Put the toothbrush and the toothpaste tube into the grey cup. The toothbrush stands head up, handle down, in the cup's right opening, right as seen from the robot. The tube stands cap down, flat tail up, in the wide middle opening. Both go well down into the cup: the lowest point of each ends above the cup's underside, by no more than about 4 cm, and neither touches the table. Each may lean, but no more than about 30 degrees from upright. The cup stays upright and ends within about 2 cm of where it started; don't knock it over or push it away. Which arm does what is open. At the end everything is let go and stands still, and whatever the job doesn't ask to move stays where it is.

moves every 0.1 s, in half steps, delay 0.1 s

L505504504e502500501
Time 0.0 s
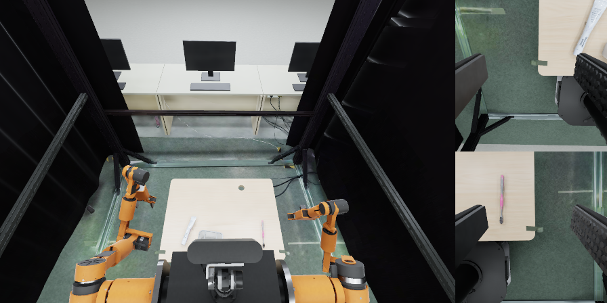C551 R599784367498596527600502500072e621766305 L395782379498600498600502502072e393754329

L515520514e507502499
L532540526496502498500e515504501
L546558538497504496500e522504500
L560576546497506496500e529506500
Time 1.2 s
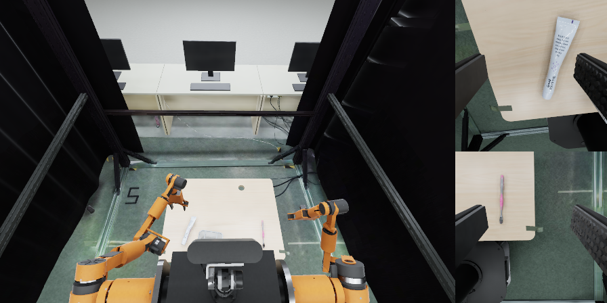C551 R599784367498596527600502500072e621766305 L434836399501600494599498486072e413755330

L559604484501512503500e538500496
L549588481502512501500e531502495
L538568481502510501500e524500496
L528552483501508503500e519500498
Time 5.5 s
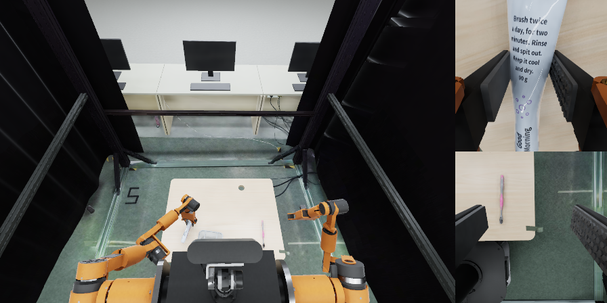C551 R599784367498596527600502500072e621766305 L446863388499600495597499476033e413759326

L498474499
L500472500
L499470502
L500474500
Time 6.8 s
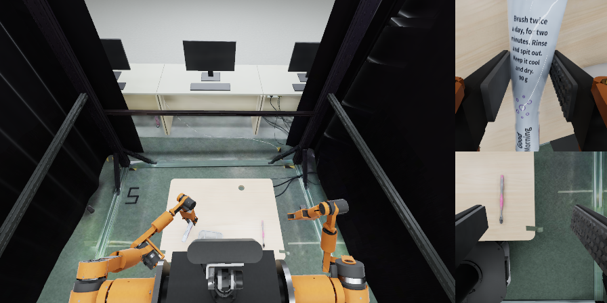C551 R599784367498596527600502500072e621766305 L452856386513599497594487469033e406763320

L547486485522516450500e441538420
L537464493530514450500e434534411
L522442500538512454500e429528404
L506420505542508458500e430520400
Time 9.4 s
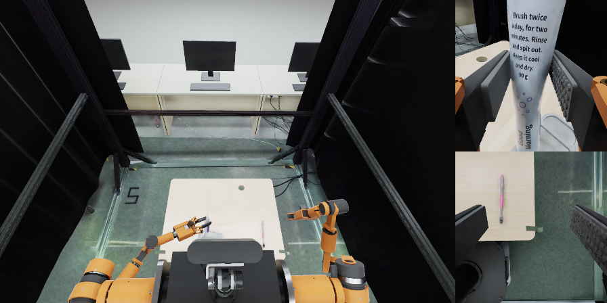C551 R599784367498596527600502500072e621766305 L483809373584522549553483417033e384775262

L512498494e507502495
hold
hold
hold
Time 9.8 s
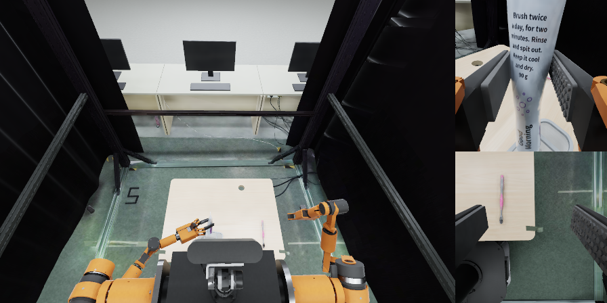C551 R599784367498596527600502500072e621766305 L485809372585521549553483417033e386775261

hold
L503512499
L504524497499500497500
L502522496
L499522497
L499526497
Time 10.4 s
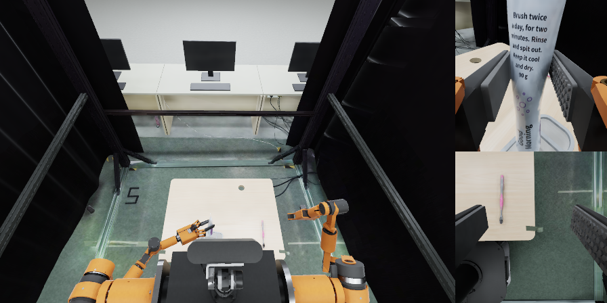C551 R599784367498596527600502500072e621766305 L485813371585520549552482417033e388776261

L500528496
L500526496
L500526496
L499520497
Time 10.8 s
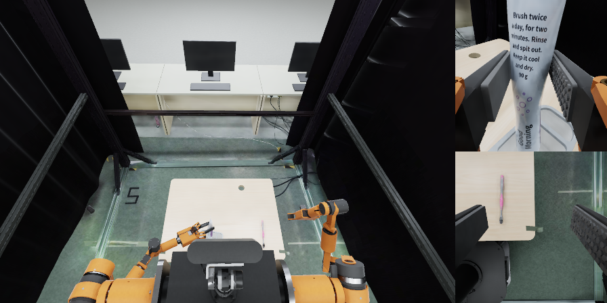C551 R599784367498596527600502500072e621766305 L485819370585520549552482417033e390776261

L499520497
L499524497
L500526496
L498526495
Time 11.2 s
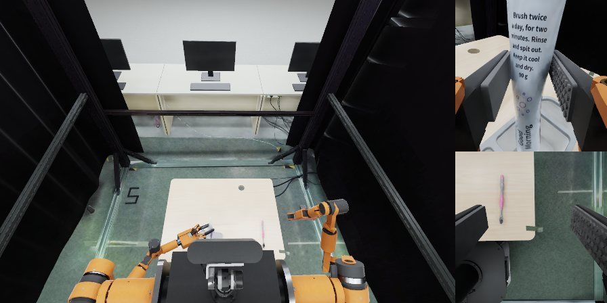C551 R599784367498596527600502500072e621766305 L485824369585520549552482417033e393776261

L498528495
L499520497
L501518498
L499524497
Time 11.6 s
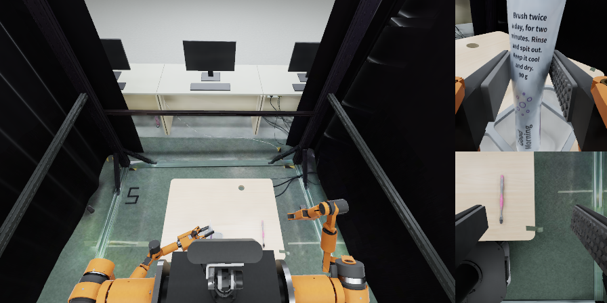C551 R599784367498596527600502500072e621766305 L484829368585520549552482417033e396777262

L499528497
L499526497
L499526497
L499520497
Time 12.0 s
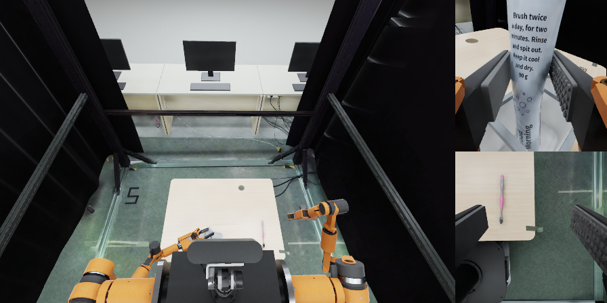C551 R599784367498596527600502500072e621766305 L484835368585520549552482417033e398777263

L499516497
L499516497
L498512499
L500510500
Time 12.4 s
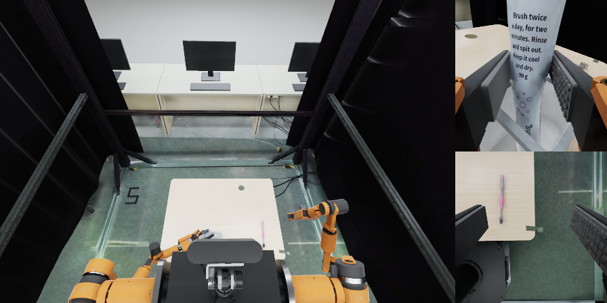C551 R599784367498596527600502500072e621766305 L484839367585520549552482417033e400777265

L500506500501498498518
L500500500501498498518
L500498500498500499514
hold
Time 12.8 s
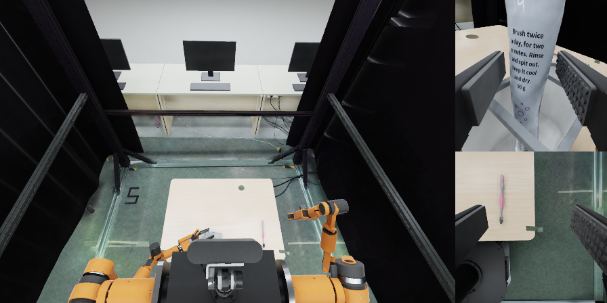C551 R599784367498596527600502500072e621766305 L484839367585519550553481417048e401777265

hold
hold
hold
L494494495
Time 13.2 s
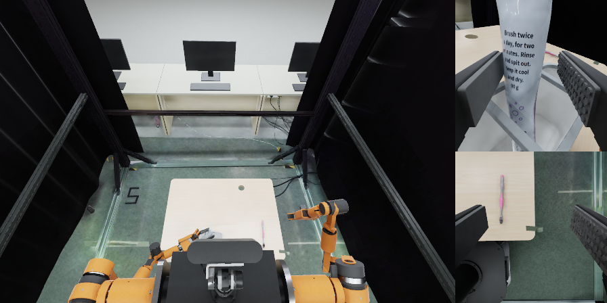C551 R599784367498596527600502500072e621766305 L484839367585519550553481417048e401777265

L485486490
L479484488
L479484488
L480484486
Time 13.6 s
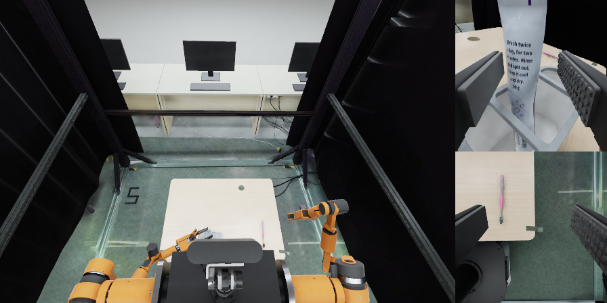C551 R599784367498596527600502500072e621766305 L481835366585519550553481417048e397777261

L482484487
L482484487
L485486490
L493494497
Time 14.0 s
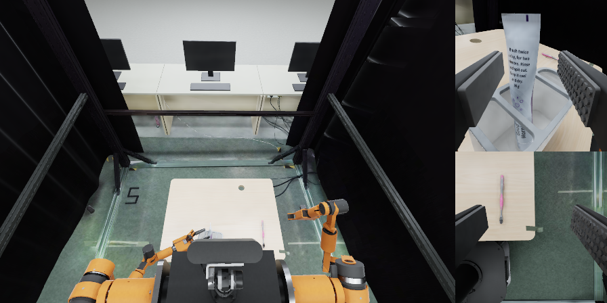C551 R599784367498596527600502500072e621766305 L477832363585519550553481417048e394776258

hold
hold
hold
L483504490500500504500e487496489
L440510469502502514500e456486463
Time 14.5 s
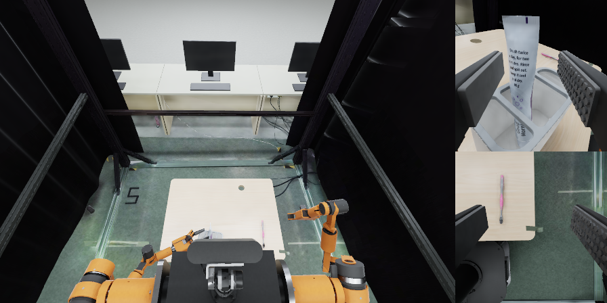C551 R599784367498596527600502500072e621766305 L476831363585520550553482417048e390774254

L396512444503502526500e418470436
L377500428502504532500e394452420
L387484421505508531500e391442426
L414474434506510525500e408444442
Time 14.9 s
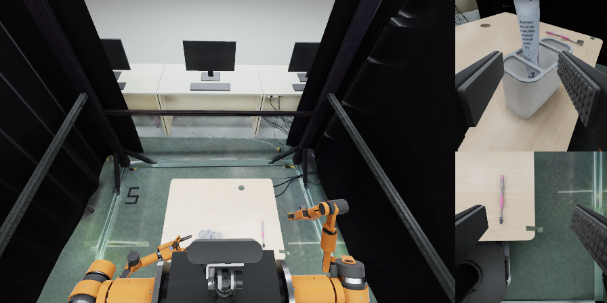C551 R599784367498596527600502500072e621766305 L453831350580535548553496415048e375768243

L450478456504506515500e441460465
L482490482502502505500e476482486
L497498496
hold
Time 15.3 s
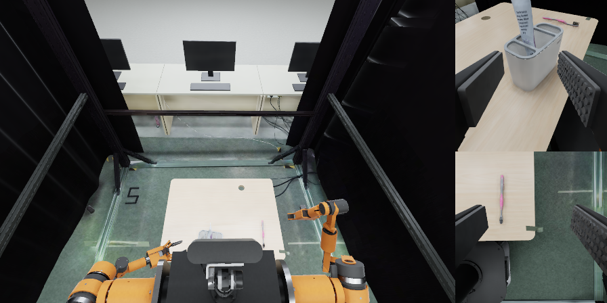C551 R599784367498596527600502500072e621766305 L446828344579540547551500414048e365762237

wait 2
R499500502e500500500
R496504503501494498500e501500498
R495508506501486494500e502502496
R490514511502480492500e501502498
R489516514502474492500e502502496
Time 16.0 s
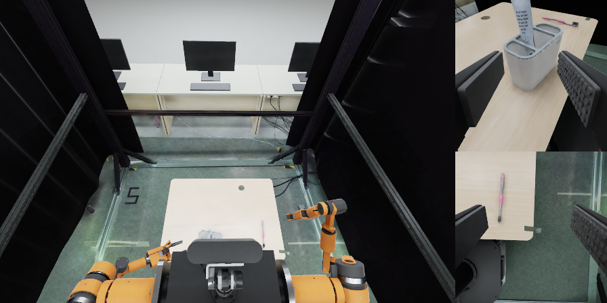C551 R597785369498596528600499510072e621766305 L446828344579540546551500414048e365762237

R486520515501468489500e504502495
R482526518502464486500e504502495
R480530519503458484500e503502493
R477534520502454483500e503502493
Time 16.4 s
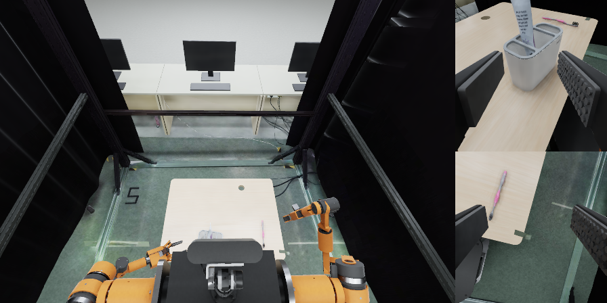C551 R594790372500596529594490533072e621767304 L446828344579540546551500414048e365762237

R475538519502450481500e505502494
R473542518503448479500e507502490
R473548516501444479500e506502492
R471550515500440478500e506502492
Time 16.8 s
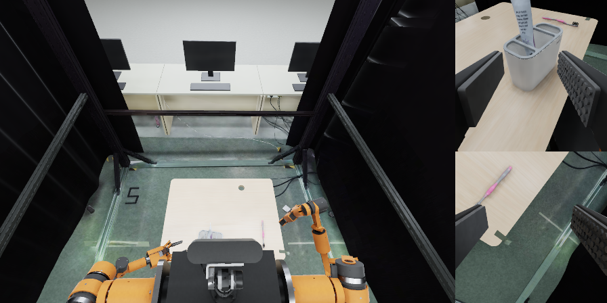C551 R589798376502595531571477566072e622767302 L446828344579540546551500414048e365762237

R470554512501440476500e509502491
R471558510502438477500e510502489
R471562506501436476500e511502487
R471564500500436473500e510502489
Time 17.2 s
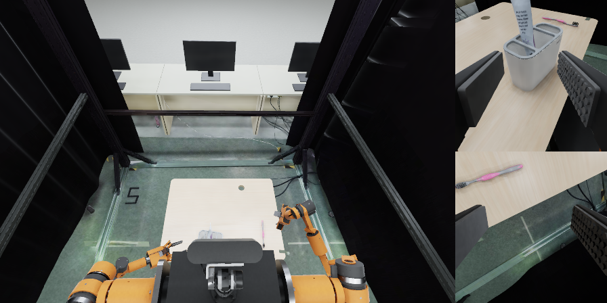C551 R582810378504594533528467590072e624768300 L446828344579540546551500414048e365762237

R470566497501434474500e510500489
R474566494501434476500e512500488
R477568489499434475500e511500492
R477566487499438475500e508500493
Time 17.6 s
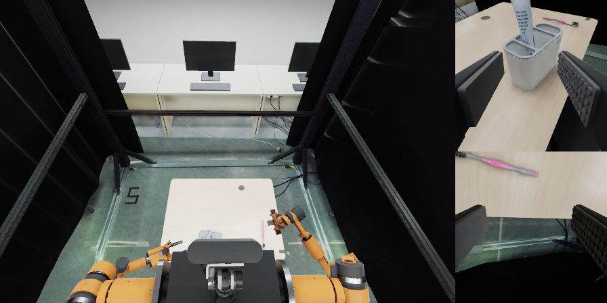C551 R575826377504593536467468589072e627768298 L446828344579540546551500414048e365762237

R476568484499438475500e508500493
R478566481498438477500e511500492
R484564477499442479500e511498490
R487560476499446479500e511498490
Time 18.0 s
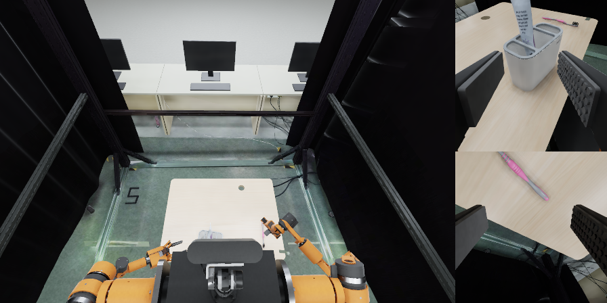C551 R571838374504593537429477567072e628768296 L446828344579540546551500414048e365762237

R490558475499446479500e510498494
R490552475500450482500e510498494
R492550474499456484500e510498494
R494544475498460486500e507498495
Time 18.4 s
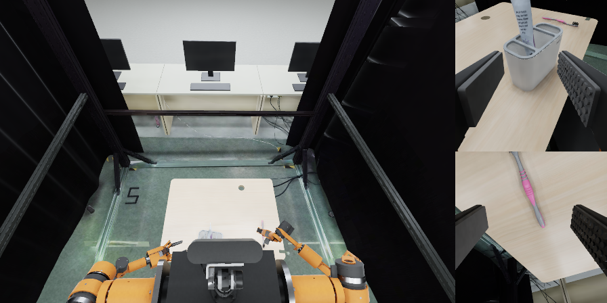C551 R569851368503593537405491530072e631767294 L446828344579540546551500414048e365762237

R497536479500466487500e507498495
R498530481501472489500e506498496
R498524486499476493500e506498496
R500518491500484496500e504500497
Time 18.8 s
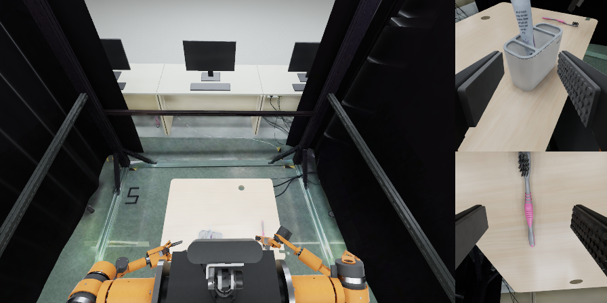C551 R568858364502593538400499507072e632767294 L446828344579540546551500414048e365762237

R501510494499492497500e501500498
R500504496e500500500
hold
hold
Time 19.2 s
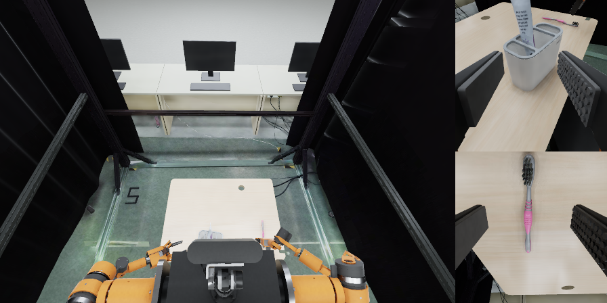C551 R568859363502593537400500504072e632767293 L446828344579540546551500414048e365762237

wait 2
R501510507501500498487
R502518514501500498487
R500522518500500500490e480512486
R500520518e478514481
R500520513500502500489
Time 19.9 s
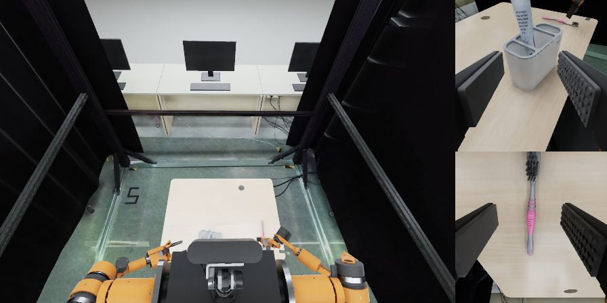C551 R569863366503593537400501504058e630768293 L446828344579540546551500414048e365762237

R501520516500502500489
R500520513500500500491
R500516513
R499512511e483508490
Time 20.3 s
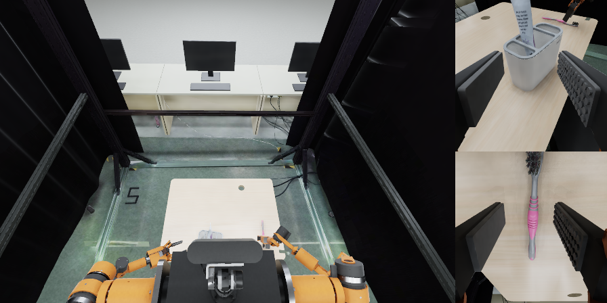C551 R570867369503593537400502505046e627770293 L446828344579540546551500414048e365762237

R499510511500502500496e483510490
R499514506
R499508506
R501506507
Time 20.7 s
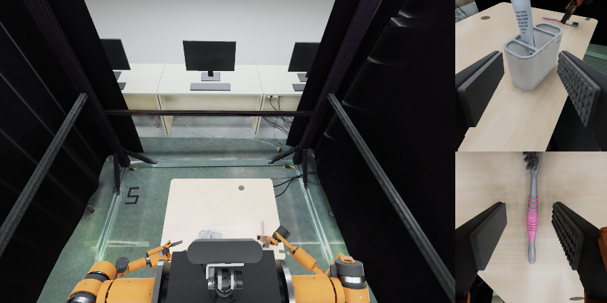C551 R570870371503593537400501505043e624771292 L446828344579540546551500414048e365762237

R501508507
R500504504500498500460
R498500499500498500460
R500500500500500500470e495504491
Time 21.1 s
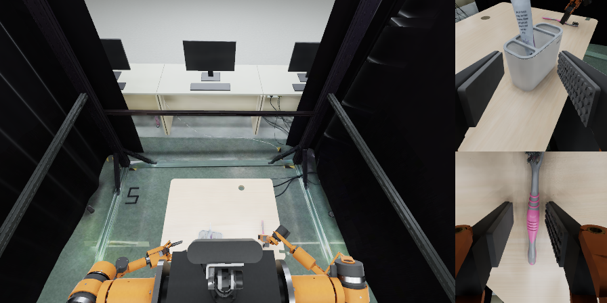C551 R570871372503593537400502505011e624771293 L446828344579540546551500414048e365762237

R500500500500500500489
R499500497500500500490
R500500500500500500490
R500488500
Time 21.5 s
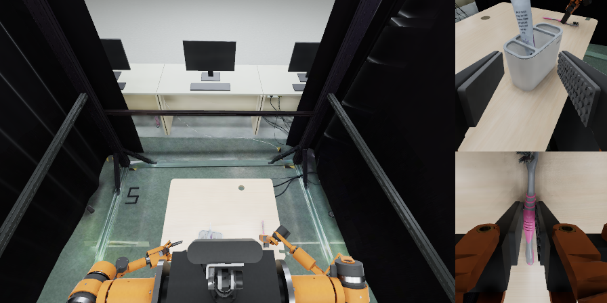C551 R570871372503593537400501505011e623771292 L446828344579540546551500414048e365762237

R500476500
R500472500
R502472501
R502482501
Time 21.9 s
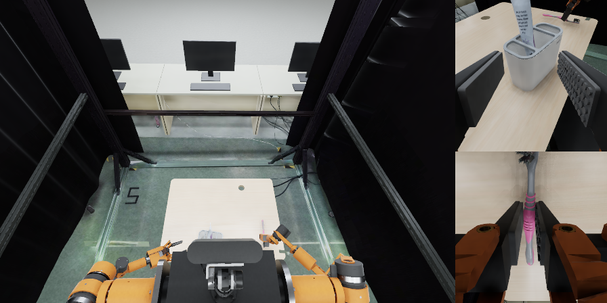C551 R569866372503593537400501504011e624771292 L446828344579540546551500414048e365762237

R502494501
hold
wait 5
R493496501497508505490e495502502
R473484500488526516490e482504509
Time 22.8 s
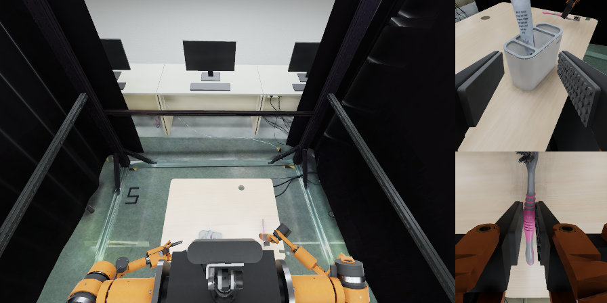C551 R569864372502593537400500505011e624771293 L446828344579540546551500414048e365762237

R444464496475548533490e465506521
R410438493464562547490e453506528
R384412488454566558490e443504535
R365384486448562562490e440502538
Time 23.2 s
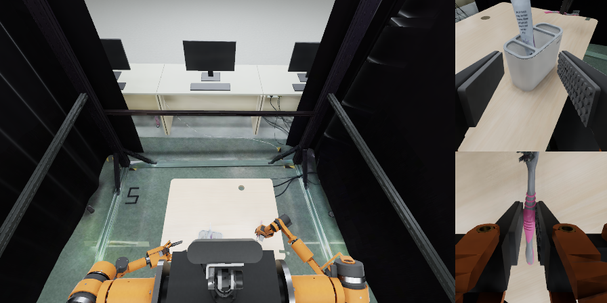C551 R552852370482597515417477551011e615771298 L446828344579540546551500414048e365762237

R364362483448552562490e441500536
R377354483453538557490e448498530
R411376486463524544490e460496523
R448418493477514529490e475498515
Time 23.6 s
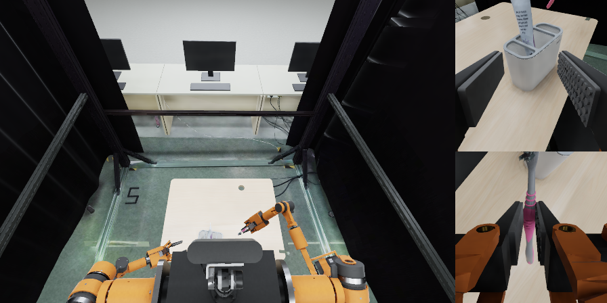C551 R530827367449586495446473580011e606771303 L446828344579540546551500414048e365762237

R481470498493504510490e491500505
R496494500
hold
hold
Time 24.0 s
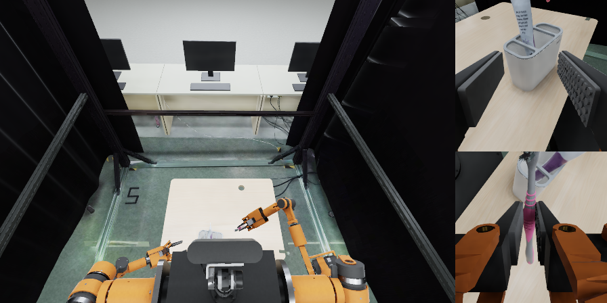C551 R525820367442581492452474584011e602772304 L446828344579540546551500414048e365762237

hold
R455490492488516516490e477508482
R367466481460548547490e424524441
R320448478436570569490e386528410
R363456485445556555490e407516422
R444480493473524525490e457506464
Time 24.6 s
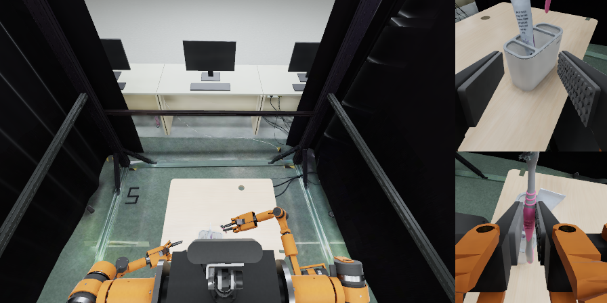C551 R496812362414550497495498600011e589775293 L446828344579540546551500414048e365762237

R488494497496504505490
hold
hold
hold
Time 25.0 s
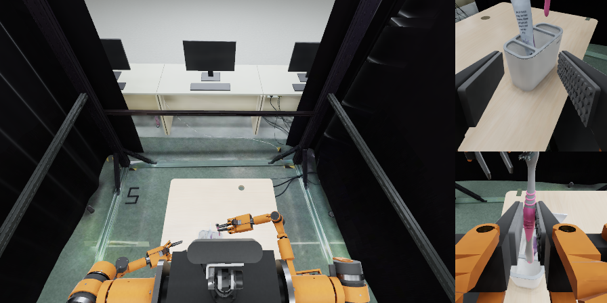C551 R495811363413549498497500600011e584775290 L446828344579540546551500414048e365762237

hold
R496512503
R494522504499500502490
R494522504
R498524504
R502526501
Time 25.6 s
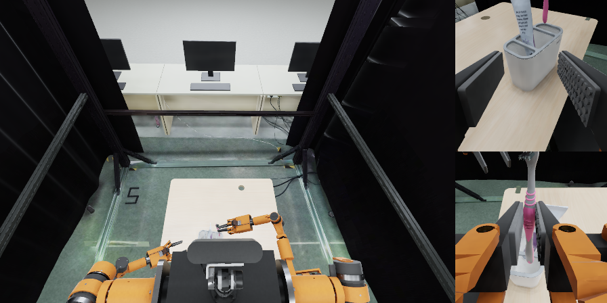C551 R494816363412548498497500600011e584775290 L446828344579540546551500414048e365762237

R503528499
R502528501
R502528501
R503528499
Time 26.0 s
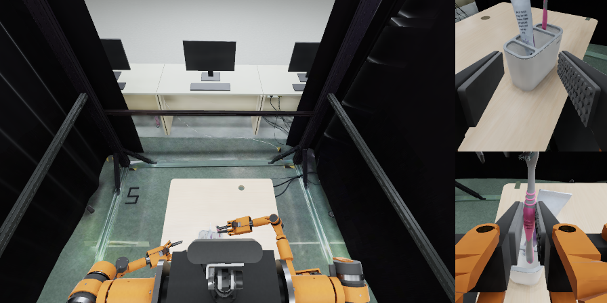C551 R495822364412548498497500600011e584775291 L446828344579540546551500414048e365762237

R503528499
R502520501
R502520501
R502526501
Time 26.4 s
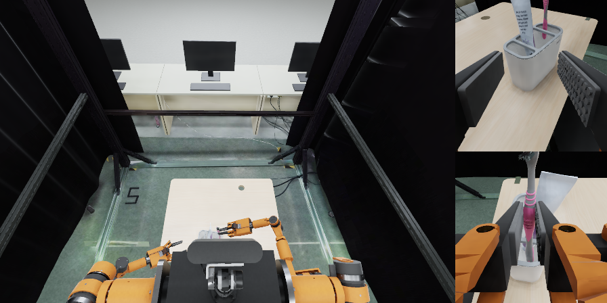C551 R495827363412548498497500600011e584775291 L446828344579540546551500414048e365762237

R502526501
R502526501
R504528502
R504528502
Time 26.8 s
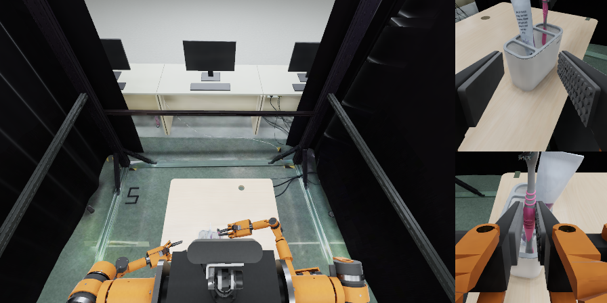C551 R496834363412548497497500600011e584775292 L446828344579540546551500414048e365762237

R502526501
R501520498
R502516501
R502518501
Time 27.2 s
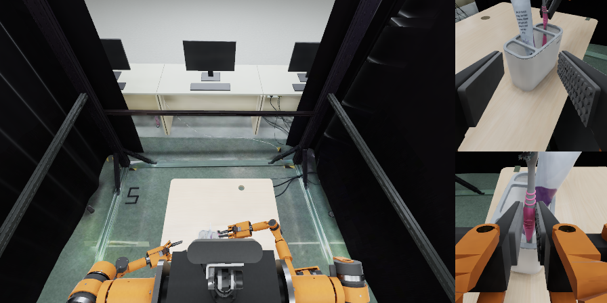C551 R496838363412548497497500600011e584775293 L446828344579540546551500414048e365762237

R500514500
R500510500
R502506501499500502516
R500500500499500502516
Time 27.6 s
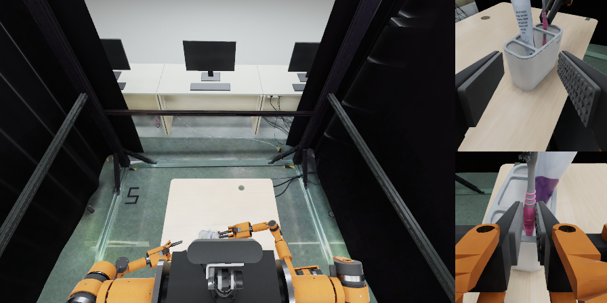C551 R496841363412548497497501600011e584774294 L446828344579540546551500414048e365762237

R499498502500500500514
hold
hold
hold
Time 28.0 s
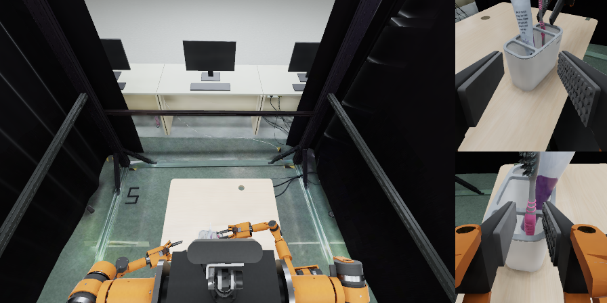C551 R496841363412548497497501600024e584774295 L446828344579540546551500414048e365762237

hold
R509494500
R520486501
R521482499
R522482500
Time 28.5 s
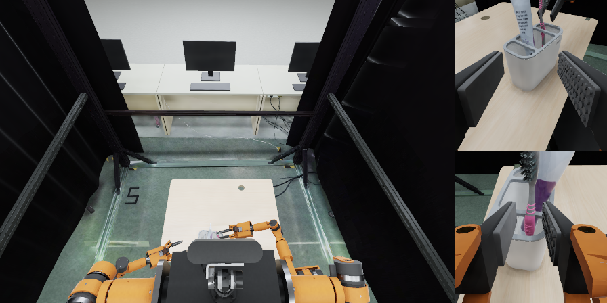C551 R499838363412548497497501600024e585775294 L446828344579540546551500414048e365762237

R522482500
R521484501
R524484501
R518488500
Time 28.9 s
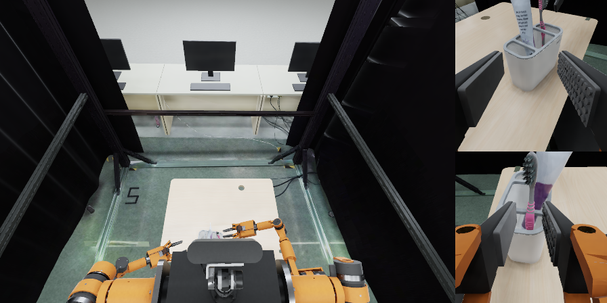C551 R503834364412548497497501600024e588775292 L446828344579540546551500414048e365762237

R509496500
hold
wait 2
R518480504e512502494
R555438506e536502490
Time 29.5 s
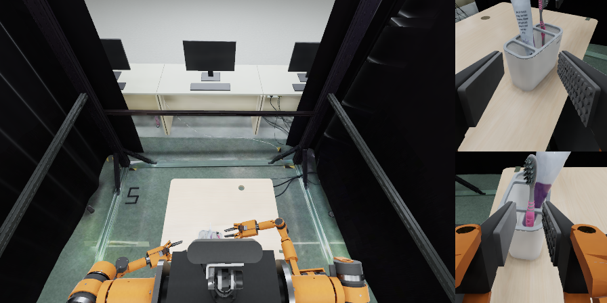C551 R505833364412548497497501600025e590775292 L446828344579540546551500414048e365762237

R581412503e553502486
R568432497e544500488
R533472496e520500494
R507496499
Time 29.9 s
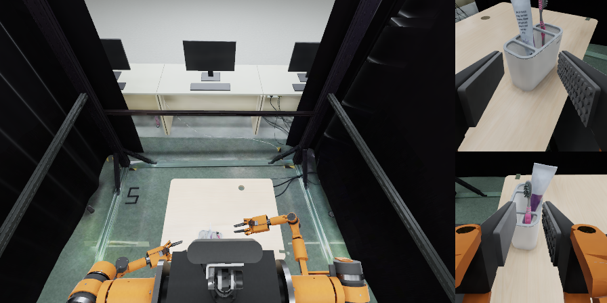C551 R519818365412547498498500600025e598775290 L446828344579540546551500414048e365762237

hold
hold
hold
hold
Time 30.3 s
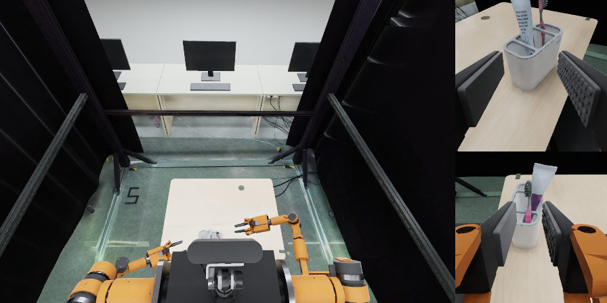C551 R519818365412547498498500600025e598775290 L446828344579540546551500414048e365762237

hold
hold
hold
hold
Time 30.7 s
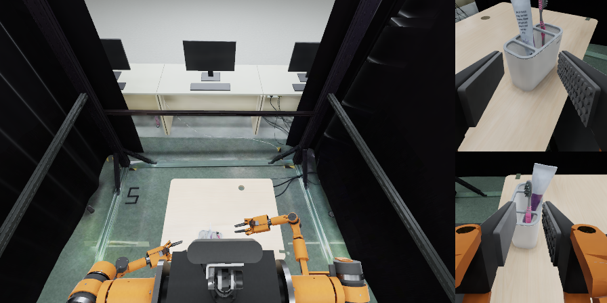C551 R519818365412547498498500600025e598775290 L446828344579540546551500414048e365762237

hold
hold
hold
hold
